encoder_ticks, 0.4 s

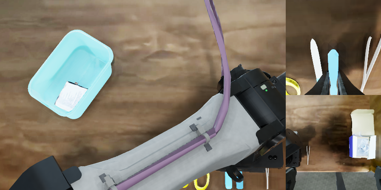R joints 15 75 92 -80 8 13, 275 -260 309, 46 -2 -89, -1 -100 2, 90. L joints -55 142 119 -65 5 -54, 263 -96 20, -6 -7 -100, -3 -100 7, 9. Camera 148 -2 700, 30 8 -95, 2 -100 -8
2217,2902,3094,1138,2137,2197,90,1418,3664,3401,1304,2108,1437,9

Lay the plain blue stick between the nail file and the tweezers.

2217,2902,3094,1138,2137,2197,90,1411,3686,3428,1310,2108,1417,4
